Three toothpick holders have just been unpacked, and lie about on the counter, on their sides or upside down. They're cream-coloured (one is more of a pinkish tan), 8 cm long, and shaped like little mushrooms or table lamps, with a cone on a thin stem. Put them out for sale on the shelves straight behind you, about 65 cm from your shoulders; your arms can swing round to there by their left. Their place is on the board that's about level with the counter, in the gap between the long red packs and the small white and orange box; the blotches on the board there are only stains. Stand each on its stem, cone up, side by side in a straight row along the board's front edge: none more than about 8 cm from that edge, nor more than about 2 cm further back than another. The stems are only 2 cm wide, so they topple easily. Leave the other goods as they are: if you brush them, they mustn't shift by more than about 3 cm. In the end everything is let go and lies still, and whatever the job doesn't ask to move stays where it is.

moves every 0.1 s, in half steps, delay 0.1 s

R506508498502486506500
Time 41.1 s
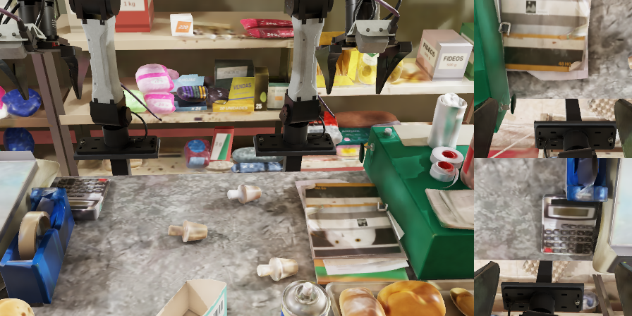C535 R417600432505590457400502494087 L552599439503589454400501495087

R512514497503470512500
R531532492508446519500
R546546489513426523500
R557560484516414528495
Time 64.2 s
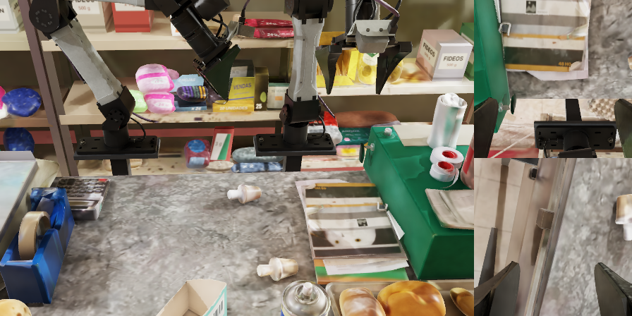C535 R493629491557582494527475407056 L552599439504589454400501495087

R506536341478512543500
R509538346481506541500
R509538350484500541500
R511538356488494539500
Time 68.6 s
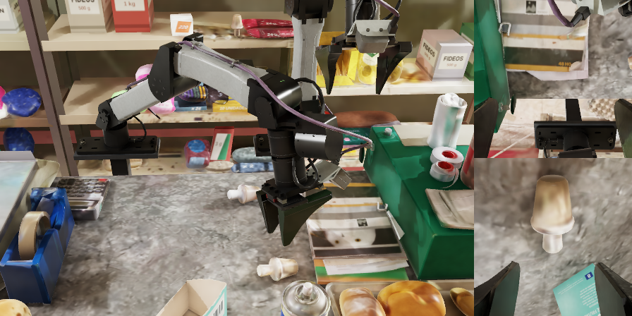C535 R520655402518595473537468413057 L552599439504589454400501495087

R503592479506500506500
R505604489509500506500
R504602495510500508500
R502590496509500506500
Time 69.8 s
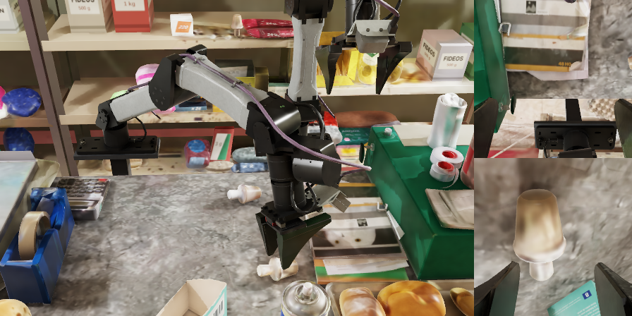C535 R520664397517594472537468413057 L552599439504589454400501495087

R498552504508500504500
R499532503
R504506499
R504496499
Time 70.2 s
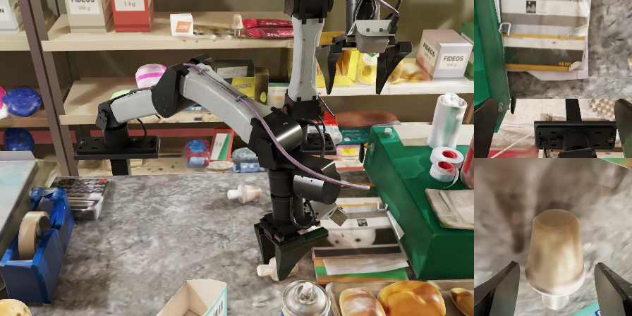C535 R519671397514596475538472412057 L552599439504589454400501495087

R503496501
R501496502
R501496502
R501496502
R501496502
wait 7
R498500501500500500493
R499502503500500500493
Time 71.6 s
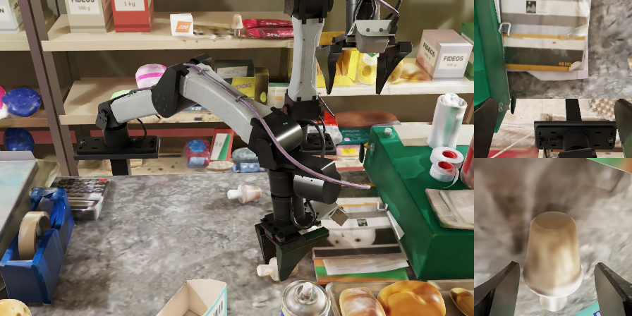C535 R520671397515596475538472412056 L552599439504589454400501495087

R499502503500500500475
R499504503500500500479
R499502503500500500487
R498502501500500500488
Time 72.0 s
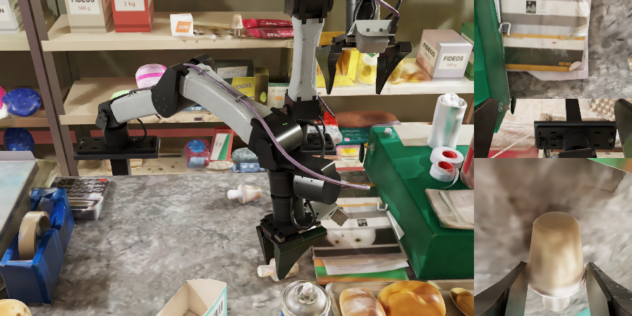C535 R520671397515596476538472412043 L552599439504589454400501495087

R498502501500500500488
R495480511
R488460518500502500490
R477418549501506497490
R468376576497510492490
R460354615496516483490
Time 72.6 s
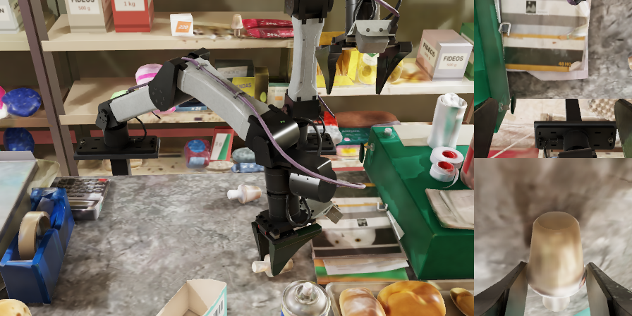C535 R515670401512597478537475411043 L552599439504589454400501495087

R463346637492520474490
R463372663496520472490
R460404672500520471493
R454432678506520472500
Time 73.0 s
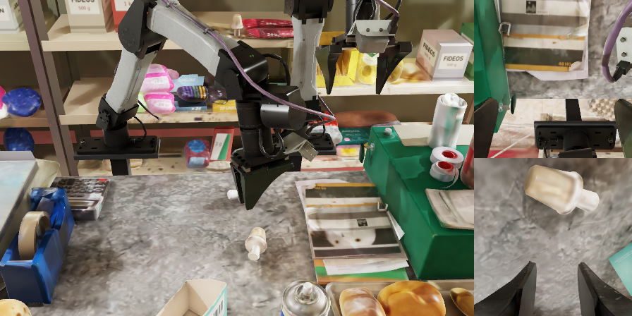C535 R505649424518596476529472409031 L552599439504589454400501495087

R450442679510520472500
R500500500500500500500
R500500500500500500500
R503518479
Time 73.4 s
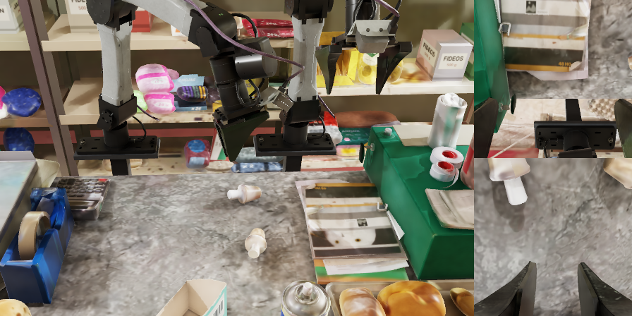C535 R499641444526594478524472407031 L552599439504589454400501495087

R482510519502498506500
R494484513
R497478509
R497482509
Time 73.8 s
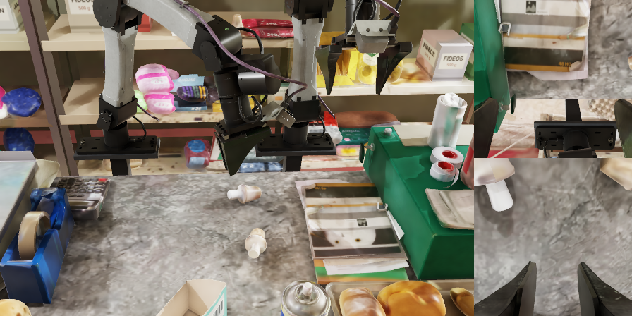C535 R498646442523595479523474406031 L552599439504589454400501495087

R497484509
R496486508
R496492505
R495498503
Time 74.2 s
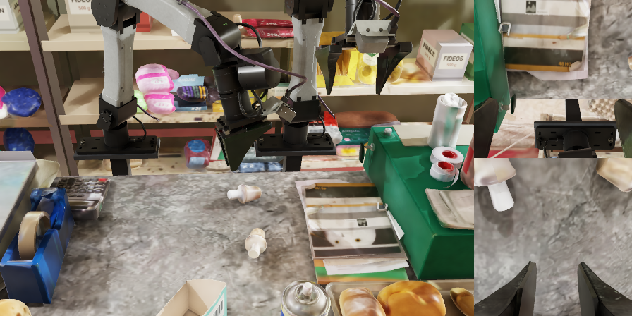C535 R499644443525594479524473407031 L552599439504589454400501495087

R496500501
hold
hold
hold
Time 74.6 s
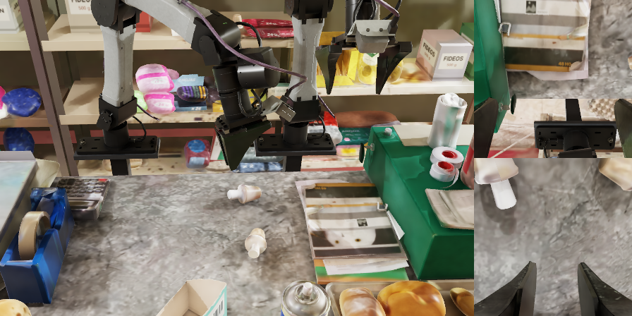C535 R498644443524595479524473407031 L552599439504589454400501495087

hold
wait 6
R502502492497484509500
R502504484492466517500
R512512471491440530512
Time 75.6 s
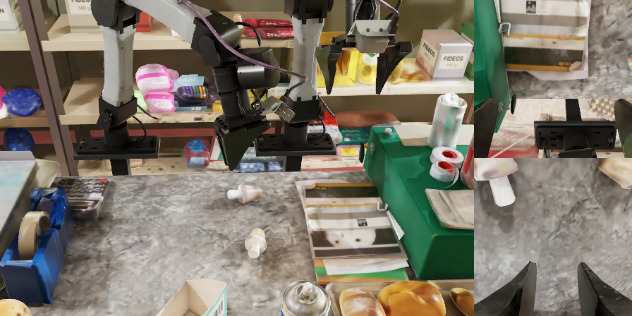C535 R498643443523595478527472408031 L552599439504589454400501495087

R522524457490422540512
R530540447493410548518
R527550446496404553510
R526552445499404553516
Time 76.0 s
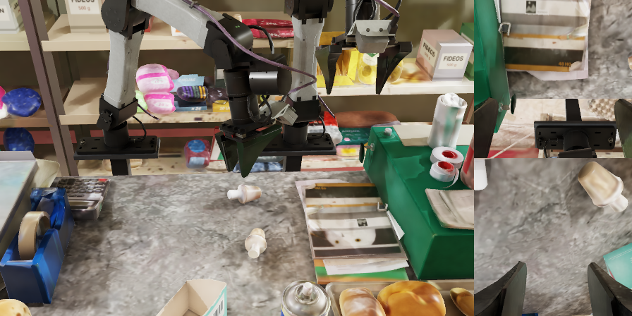C535 R502644437515597479561474425049 L552599439504589454400501495087

R526552442504404553510
R527558439506412549515
R524566434508422545509
R513566446508450533508
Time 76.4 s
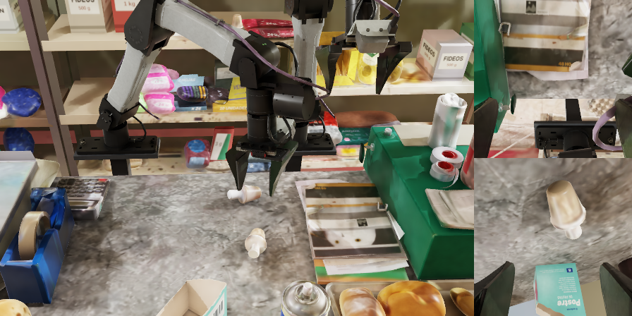C535 R511649428504598481591489461067 L552599439504589454400501495087

R504562459508472523500
R493548478508488516500
R491534489508494512500
R487530494507498510500
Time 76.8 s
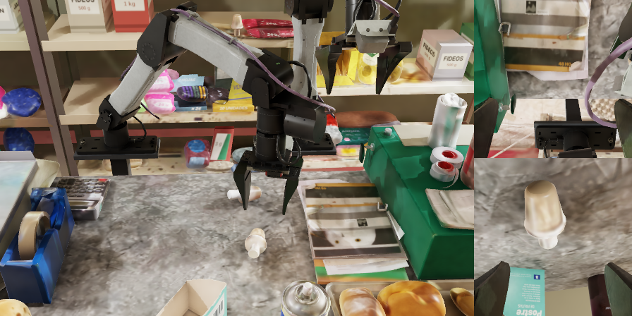C535 R514655422499598482597496476072 L552599439504589454400501495087

R485530495507500510500
R485530495507500510500
R485530495507500510500
R488528496505500508500
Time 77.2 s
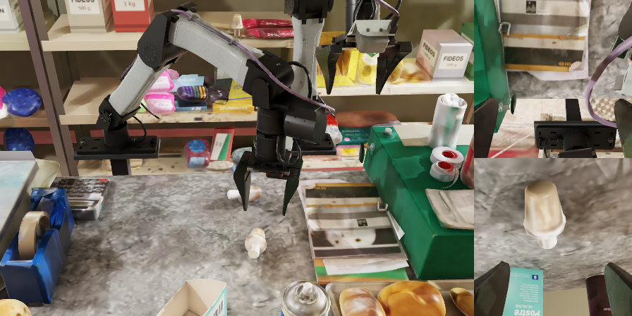C535 R514655422498599483597498477072 L552599439504589454400501495087

R492520498504502507500
R496508501
hold
hold
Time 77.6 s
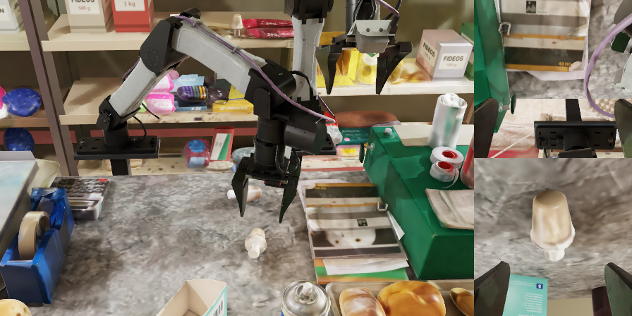C535 R513659421495599485597502477072 L552599439504589454400501495087

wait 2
R502504489498500497500
R505512478497498495500
R501532466497498495500
R500550457496498493500
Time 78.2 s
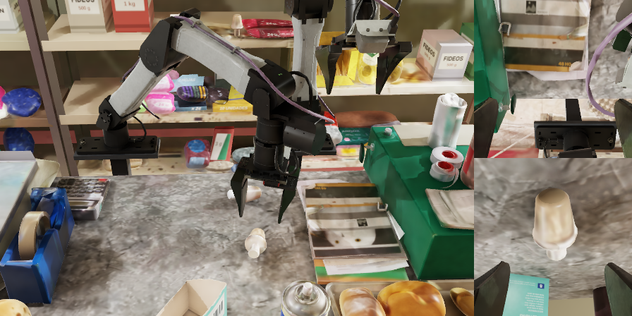C535 R512659421495599485597502477072 L552599439504589454400501495087

R501566461497498495500
R500574471
R505568482
R507558488499496498500
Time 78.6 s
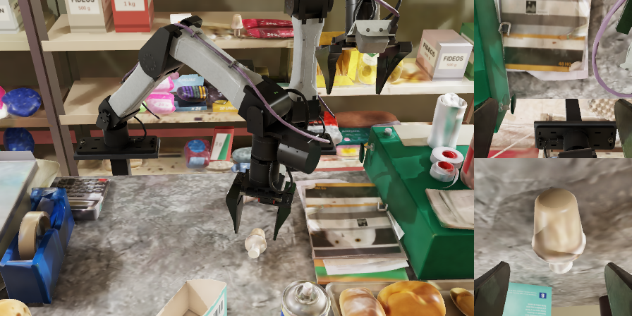C535 R510666416495599485597502476072 L552599439504589454400501495087

R506544491
R503536493
R502528496
R502524496
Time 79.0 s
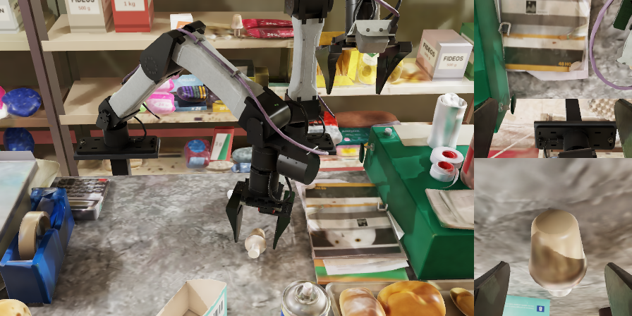C535 R510670415494599485597502477072 L552599439504589454400501495087

R504518495
R502518496
R502518499
R502518499
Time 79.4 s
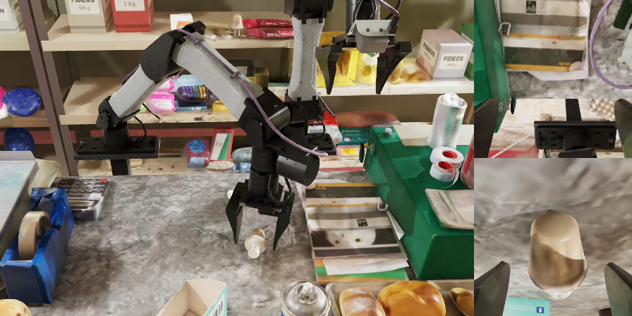C535 R510671415495599485597502477072 L552599439504589454400501495087

R503514498
R504506495
R505504497
R500504500
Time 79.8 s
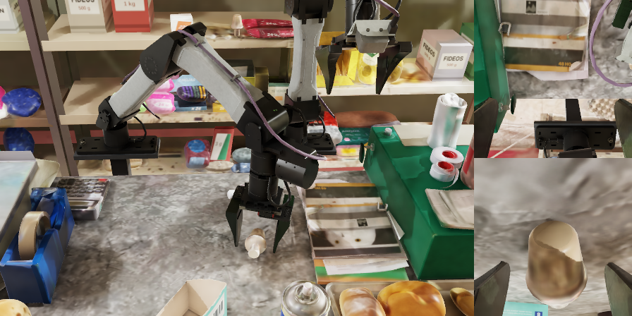C535 R510672414496599484597501477072 L552599439504589454400501495087

hold
hold
hold
hold
R499500503503502501460
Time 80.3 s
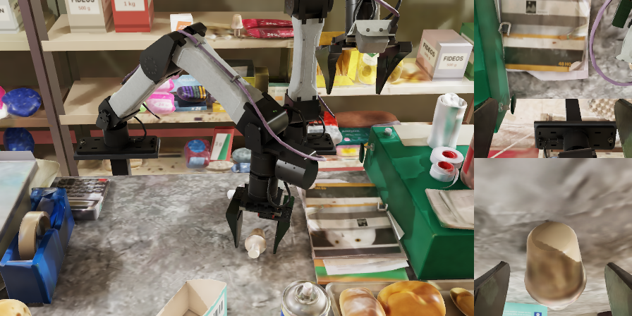C535 R510673414496599484597500478072 L552599439504589454400501495087

R499500503503502501460
R499500503503502501474
R499500503503502501487
R499500503503502501487
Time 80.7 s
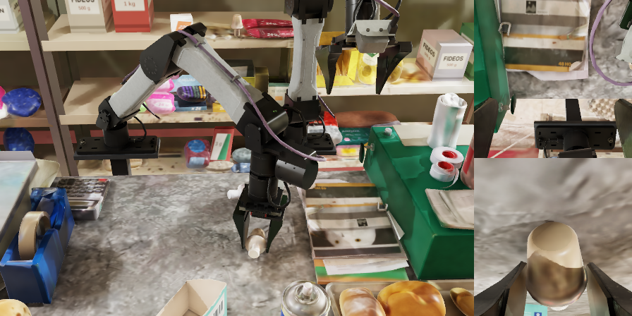C535 R510673414496599484597500478043 L552599439504589454400501495087

R499500503503500501487
R491480508505502504490
R484462515507502507490
R480416528504508502490
R479374538499514496490
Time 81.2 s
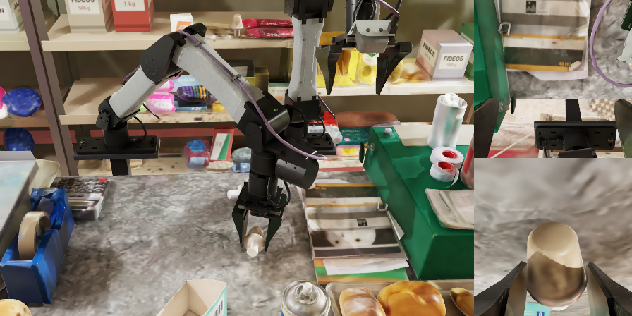C535 R509672415493599486597504477043 L552599439504589454400501495087

R476350573492530481490
R476324602484540465490
R468336641484552453490
R467368665489556447490
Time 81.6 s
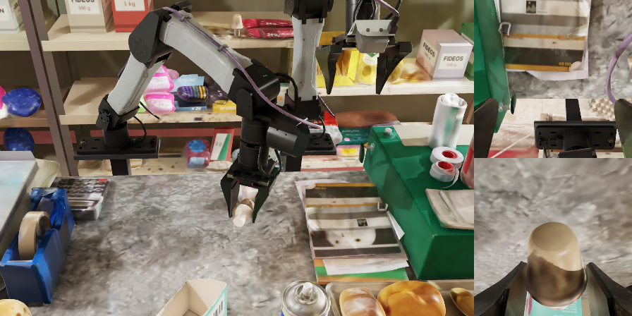C535 R502655425495599485593499464043 L552599439504589454400501495087

R471406670496560443490
R471426667502562437490
R474432668508560432490
R479430672515556428490
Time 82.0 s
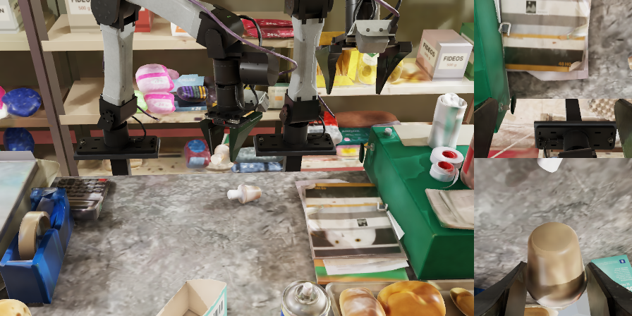C535 R493642453510598482581482444043 L552599439504589454400501495087

R489432672524546424490
R494436676532538421490
R500442679543524424490
R505440683552514423490
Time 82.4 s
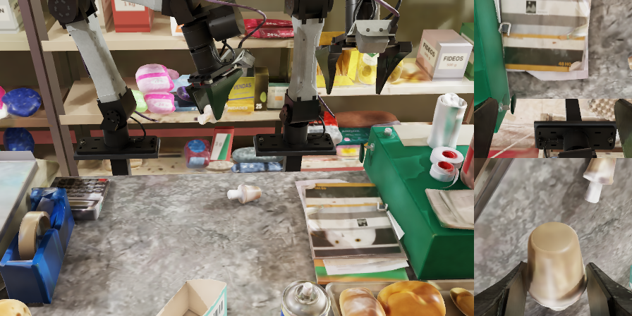C535 R486633480536592487562466429043 L552599439504589454400501495087

R515438686562502426490
R518434692570492428490
R521432697576482433490
R520426702580474436490
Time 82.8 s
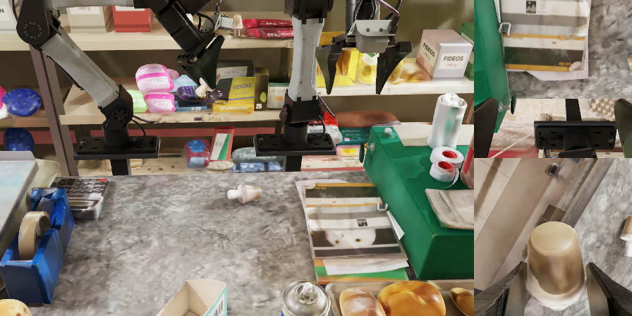C535 R483628509560579511557467424043 L552599439504589454400501495087

R516422707585468440490
R511414710587464443490
R504408710590462448490
R498398712592460451490
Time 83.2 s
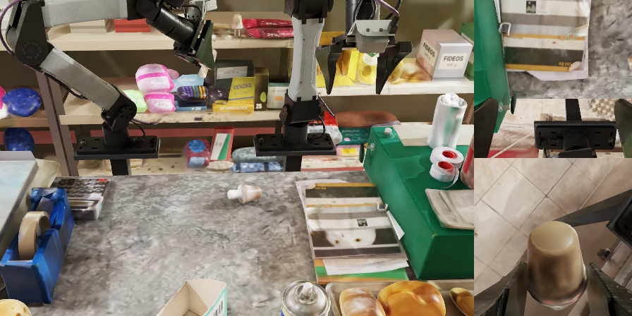C535 R481628538566560544567479429043 L552599439504589454400501495087

R492394711592460454490
R488392711590460458490
R483400707586462463490
R480398702585464466490
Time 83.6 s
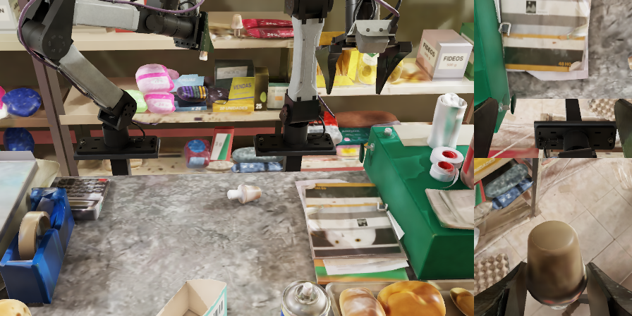C535 R478629568558539571580490441043 L552599439504589454400501495087

R478398696581468471490
R479394693580470472490
R481396697575472475490
R487382700575476475490
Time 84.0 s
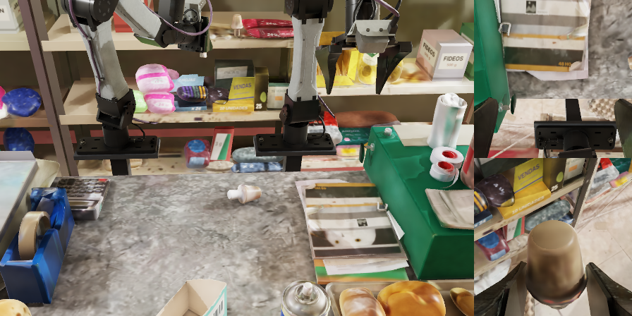C535 R476639596546528584588496453043 L552599439504589454400501495087

R492376699571478477490
R491388695563480480490
R498408686553484487490
R499426680546486489490
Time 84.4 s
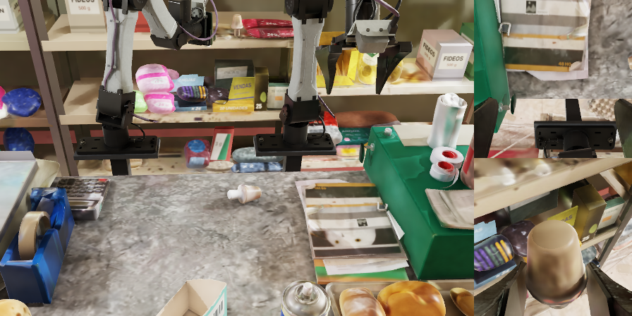C535 R477641627539514591592498461043 L552599439504589454400501495087

R506440666537488495490
R513448654529490497490
R516456638524492501490
R517466625520494501490
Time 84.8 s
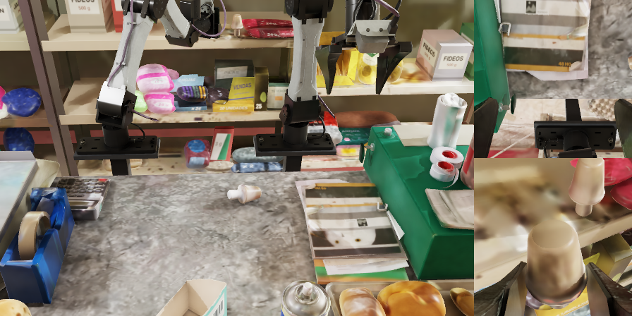C535 R482644653536505593593500464043 L552599439504589454400501495087

R509478604519494500490
R503488589518494498490
R495490565518494498490
R489486553519494497490
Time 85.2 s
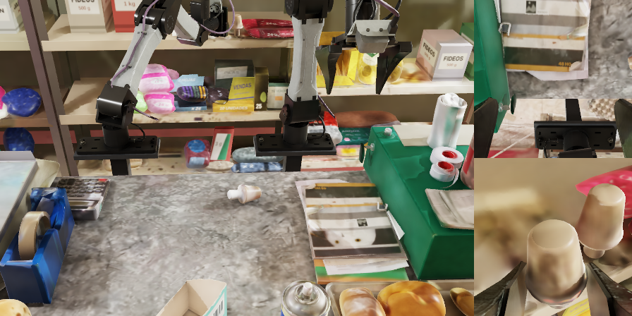C535 R488649669536504593593502463043 L552599439504589454400501495087

R484472537521494496490
R481472529519494497490
R477472520516494499490
R475472516516494499490
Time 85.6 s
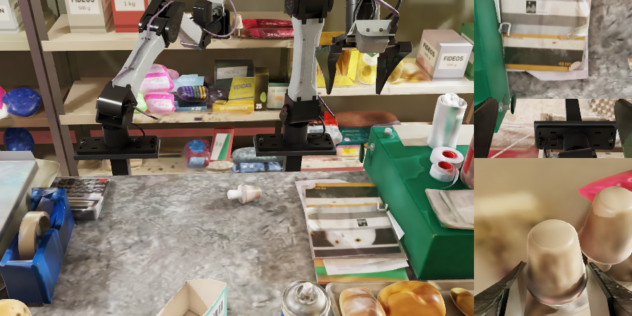C535 R490651673536501593593502464043 L552599439504589454400501495087

R475472514513494498490
R475470514513494498490
R475472514513494498490
R475472514513494498490
R475472514513494498490
R479472511513494498490
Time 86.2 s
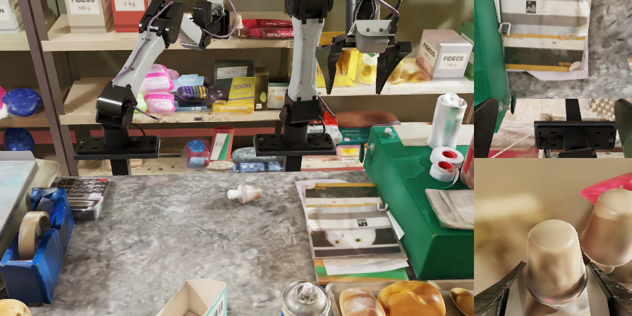C535 R489651674536500593593502464043 L552599439504589454400501495087

R486472507511496498490
R497474502508498497490
R504474499508500497490
R509474499508500497490
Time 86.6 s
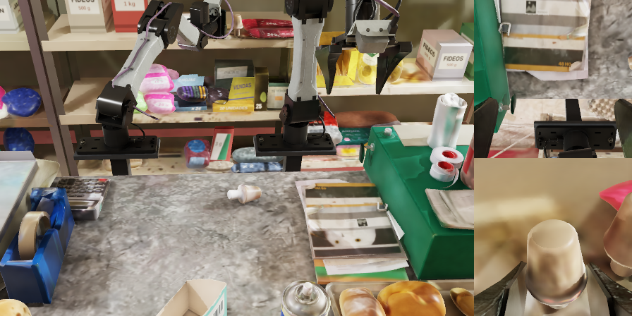C535 R485651675533498594594504467043 L552599439504589454400501495087

R509476499506502498490
R508480497
R506484498
R506486498
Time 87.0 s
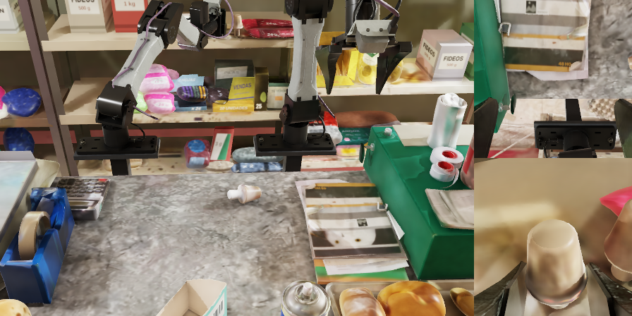C535 R485650676533496594594504467043 L552599439504589454400501495087

R506488498
R504488499
R502490499
R502490499
R502490499
R502490499
R502490499
R500490500
R500490500
R497494499503498501490
R496500501
R496504501
R497510499
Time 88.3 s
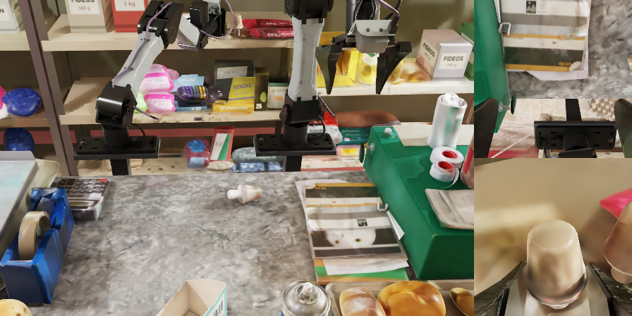C535 R485649676533495594594504467043 L552599439504589454400501495087

R499518498
R499524498
R499530498
R499538498
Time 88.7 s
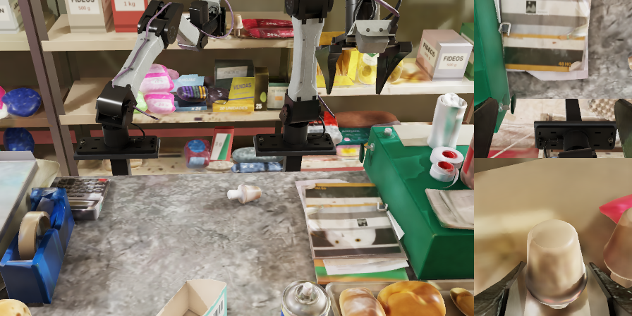C535 R485648676533493594594504467043 L552599439504589454400501495087

R499544498
R497550499
R499552498495500503490
R499554498494500502490
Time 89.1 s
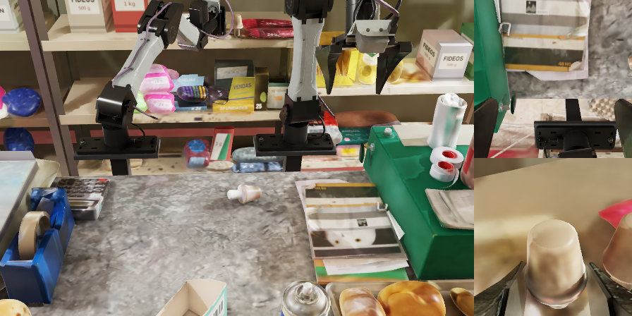C535 R485647676533491594594504468043 L552599439504589454400501495087

R499556498492500503490
R499558498492498503490
R499560498491498504490
R499560498491500504490
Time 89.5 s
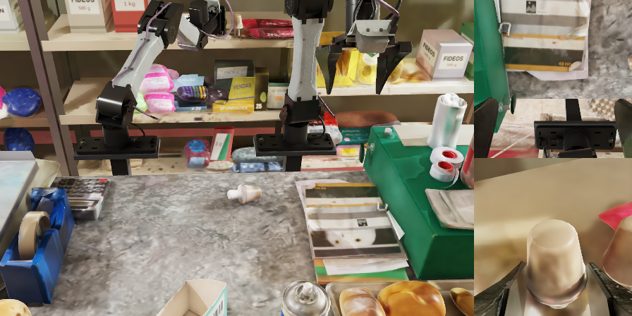C535 R485646676533490594594505468043 L552599439504589454400501495087

R500500500500500500490
R500500500500500500490
R502486499
R500486500
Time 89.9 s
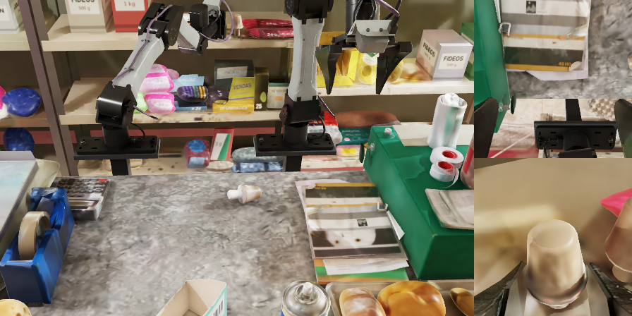C535 R485650676533492594594505467043 L552599439504589454400501495087

R500490500498500501490
R500494500496500501490
R500498500
R500500500
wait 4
R503500501497500502514
R502500499497500502510
R500496500498500501508
R498496501
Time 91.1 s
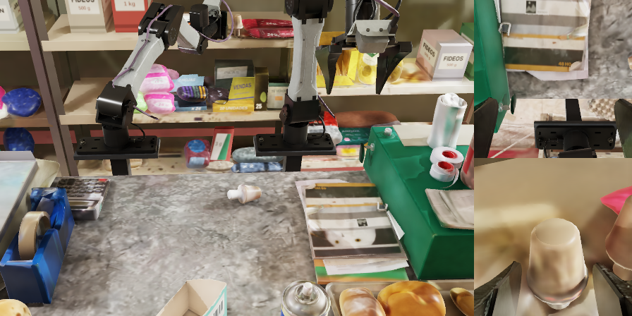C535 R485651676533493594594505467054 L552599439504589454400501495087

R500494500
R501492502
R497474492508500497500
R493456486516500495500
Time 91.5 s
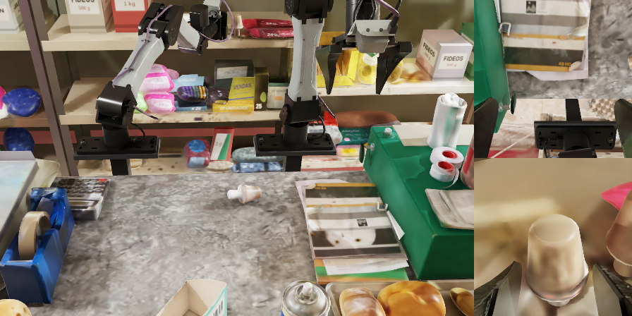C535 R485652676533495594594505467054 L552599439504589454400501495087

R486454461516500495500
R478446438516500495500
R469430413514500493500
R465412399516500492500
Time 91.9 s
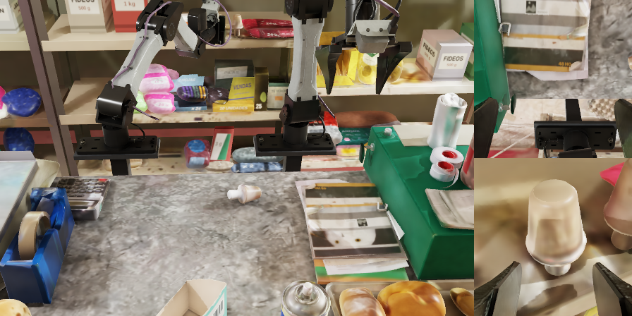C535 R483655669533498594594505467054 L552599439504589454400501495087

R460402380512500490500
R458402370508502490500
R462410358502502492500
R469420351496504491500
